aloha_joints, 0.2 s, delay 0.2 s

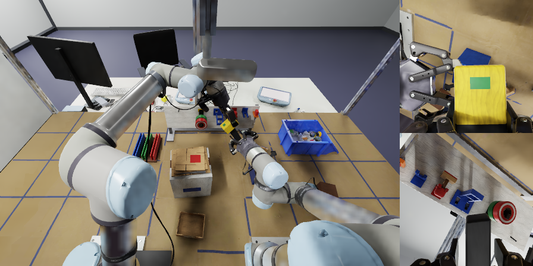R joints 88 -97 147 -210 -74 144, 484 -179 318, 91 24 -34, -38 79 -47, 46. L joints -114 -116 -60 -93 60 -134, 509 -154 377, -20 -45 -87, 91 24 -34, 53. Camera -70 -12 926, 68 1 -73, 0 -100 0
[-1.998, -2.018, -1.039, -1.630, 1.049, -2.333, 0.60, 1.542, -1.700, 2.566, -3.664, -1.291, 2.522, 0.52]

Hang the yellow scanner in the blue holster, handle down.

[-2.043, -2.232, -0.662, -1.855, 1.291, -1.757, 0.15, 1.451, -1.980, 2.669, -3.475, -1.206, 2.489, 0.52]
